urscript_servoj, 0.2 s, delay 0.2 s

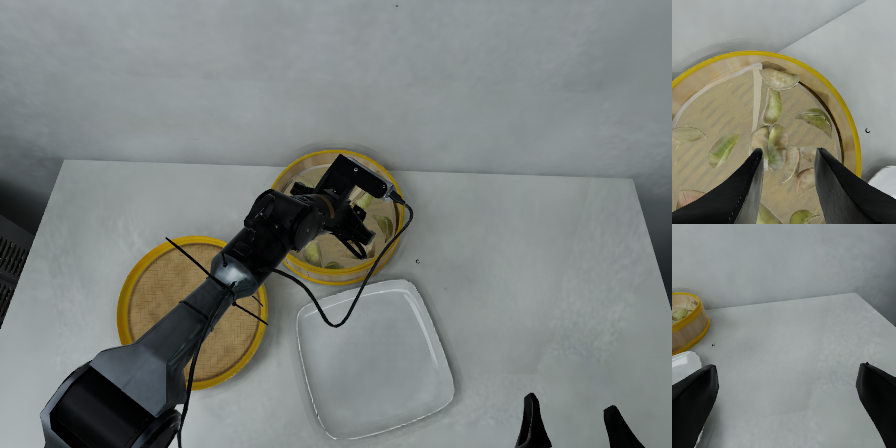R joints -6 -1 1 -1 19 7, 177 -306 161, 96 -9 -26, -12 -99 -8, 102. L joints -31 122 -105 -8 39 10, 477 -12 146, 48 -35 -80, -60 -80 0, 34. Camera 149 0 777, 43 1 -90, 2 -100 -1
servoj([-0.1024, -0.0250, 0.0186, -0.0202, 0.3248, 0.1166]) # right
rq_move(0) # right
servoj([-0.5417, 2.1222, -1.8240, -0.1318, 0.6791, 0.1807]) # left
rq_move(169) # left

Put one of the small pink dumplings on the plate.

servoj([-0.5026, 2.3509, -2.1563, -0.2211, 0.8031, 0.3492]) # left
rq_move(171) # left
